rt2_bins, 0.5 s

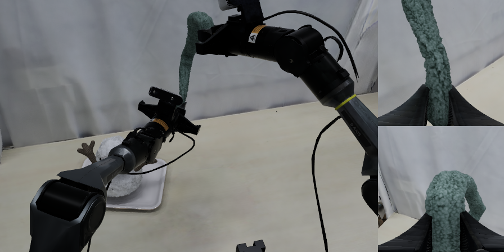R 419 -72 528, 85 46 -28, 45 -89 -8, 21. L 516 -25 274, 83 -52 -20, -55 -81 -19, 15. Camera -255 104 896, 73 -15 -66, -20 -98 0

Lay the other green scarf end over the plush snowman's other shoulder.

0 151 148 99 127 144 129 255 159 166 130 153 139 142 255
